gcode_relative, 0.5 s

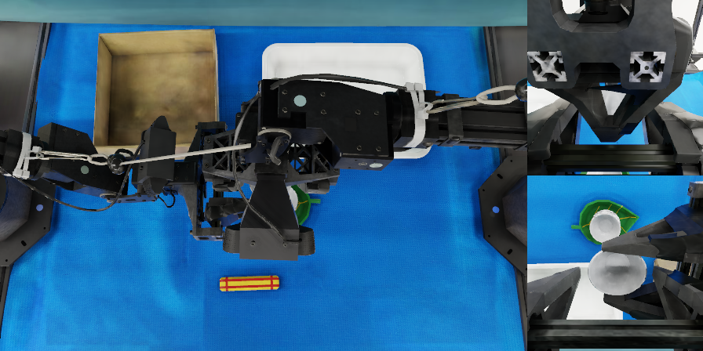R -1 -3 217, -1 0 -100, 2 100 0, 70. L -1 -3 210, 1 -100 0, -100 -1 0, 53. Camera -167 5 798, 28 0 -96, 2 -100 0

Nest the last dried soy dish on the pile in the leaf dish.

T1 G91 G1 X0.0 Y-0.1 Z-0.1 A0.1 B0.0 C0.4 S28.2
T2 G91 G1 X0.0 Y-0.3 Z0.6 A0.0 B0.0 C0.0 S12.6
